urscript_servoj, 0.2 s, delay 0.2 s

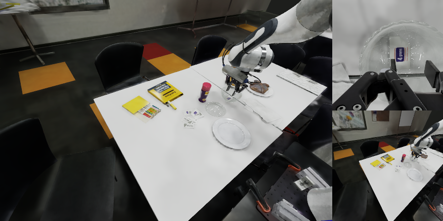R joints -3 44 -22 -104 27 144 52, 587 -264 52, 3 0 -100, 100 -7 3, 46. Camera 248 525 611, 54 -45 -72, -58 -81 7
servoj([-0.0601, 0.7692, -0.3799, -1.8131, 0.4647, 2.5186, 0.9011])
rq_move(124)

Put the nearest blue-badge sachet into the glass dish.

servoj([0.0162, 0.5860, -0.4774, -1.8617, 0.3675, 2.3562, 0.9611])
rq_move(66)
